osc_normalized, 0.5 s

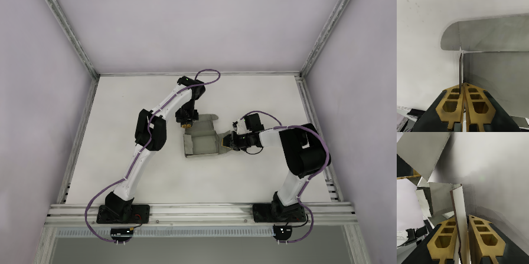R 300 -110 25, 17 70 -69, 0 -70 -71, 9. L 390 69 45, -16 12 -98, 2 -99 -12, 1. Camera -157 11 955, 49 0 -87, -1 -100 0

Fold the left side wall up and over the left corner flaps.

[-0.004, 0.000, 0.002, 0.003, -0.003, 0.005, 0.83, -0.040, 0.011, -0.025, 0.014, -0.037, -0.003, 1.00]
